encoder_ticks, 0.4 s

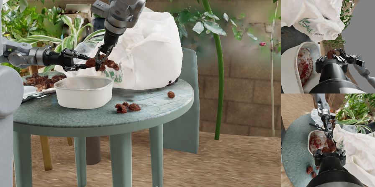R joints -35 -4 -29 125 20 -8 -27, 371 -240 159, 43 49 -76, 89 -8 45, 84. L joints 32 -57 45 -89 -115 21 20, 386 -189 155, 11 -99 -7, -20 -9 98, 29. Camera -605 -702 359, 91 29 -29, 30 -95 0
1646,2005,1719,3474,2278,1962,1744,84,2408,1405,2564,1040,740,2286,2272,29

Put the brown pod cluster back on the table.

1645,2012,1718,3471,2275,1955,1744,84,2407,1406,2566,1040,738,2285,2273,0
